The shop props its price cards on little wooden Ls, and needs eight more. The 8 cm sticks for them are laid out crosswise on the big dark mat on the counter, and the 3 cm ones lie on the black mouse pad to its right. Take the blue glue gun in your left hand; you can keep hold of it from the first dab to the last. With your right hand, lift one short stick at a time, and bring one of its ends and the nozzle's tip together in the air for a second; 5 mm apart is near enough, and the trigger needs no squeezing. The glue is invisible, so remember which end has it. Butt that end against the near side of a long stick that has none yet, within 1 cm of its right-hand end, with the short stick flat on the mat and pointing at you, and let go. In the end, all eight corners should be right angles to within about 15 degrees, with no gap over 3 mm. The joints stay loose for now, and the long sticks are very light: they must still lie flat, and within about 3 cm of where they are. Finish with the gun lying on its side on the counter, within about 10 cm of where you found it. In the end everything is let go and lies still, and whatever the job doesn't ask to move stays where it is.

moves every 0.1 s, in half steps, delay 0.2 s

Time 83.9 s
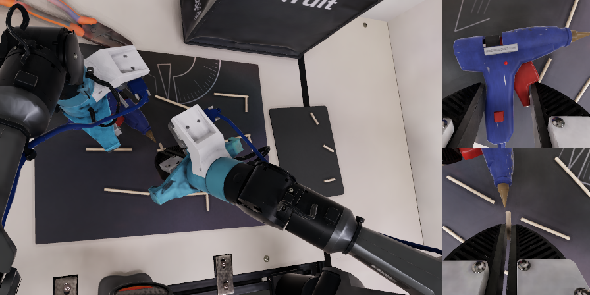C562 R550663284476591533581500558003 L525667297539592503551481416045

R496510500
R496510498
R496510498
R496508498
R498506498
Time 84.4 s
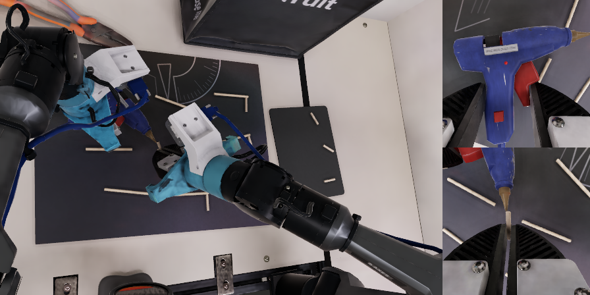C562 R550663285476591533581500558003 L524667297539592503551481416045

R500506498
hold
hold
hold
hold
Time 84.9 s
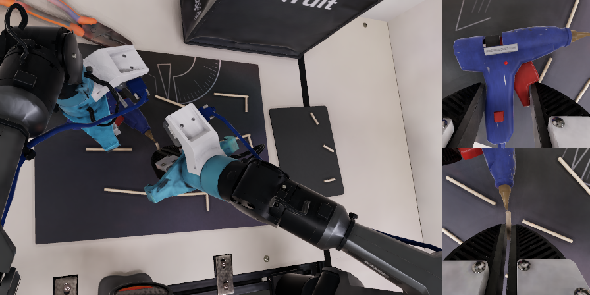C562 R550664284477592532581500559003 L524667297539592503551481416045

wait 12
R517500494498502500498
R534502486496506498498
R544506485487514494498
R549508489477524491498
R553514496471532487498
R550514500469534487498
R548520501467532486498
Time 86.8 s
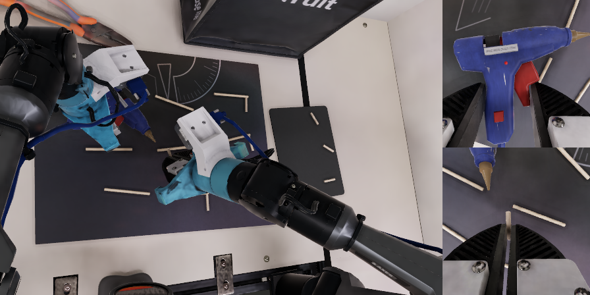C562 R557665282483595526586502551003 L524667297539592503551481416045

R548524501468534484498
R548526499466532484498
R547524497466532484498
R543528497473526489498
R535528496479520492498
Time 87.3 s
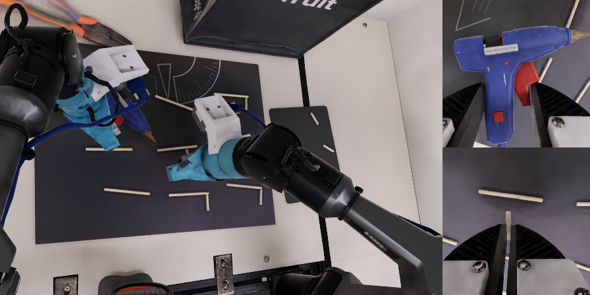C562 R567669284496600509595501531003 L524667297539592503551481416045

R528528497485516494498
R525526497487512494498
R517518496491508495498
R511518495492504495498
R506520497494504497498
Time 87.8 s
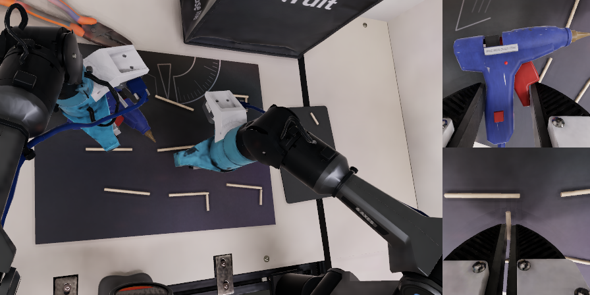C562 R571673285499600501598501522003 L524667297539592503551481416045

R506522501494504497498
R506522503494502497498
R504522504
R502516502
R500512500
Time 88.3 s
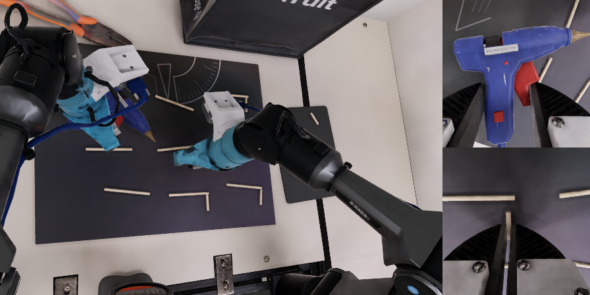C562 R572676285501600499598500522003 L524667297539592503551481416045

R502508498
R502506498
R502506498
R502506496
R502506498
hold
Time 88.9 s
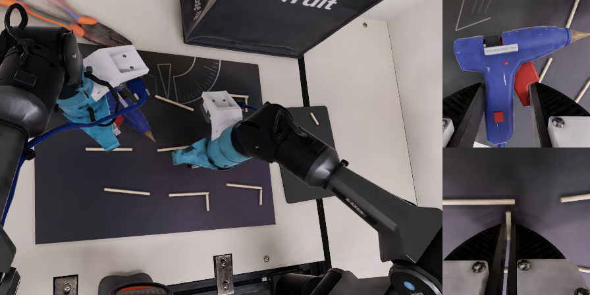C562 R572677285501600499598500522003 L524667297539592503551481416045

hold
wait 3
R499500506
R499500510
R499500512
R497498512
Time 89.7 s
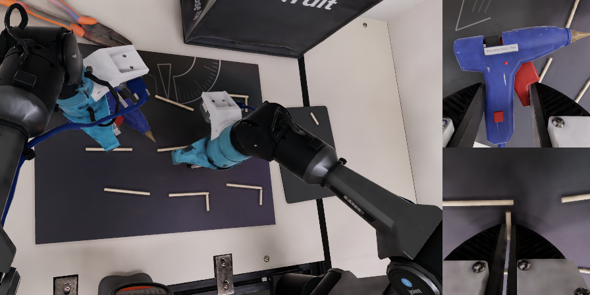C562 R572678286501600498598500521003 L524667297539592503551481416045

R497498508
R498498504
hold
hold
hold
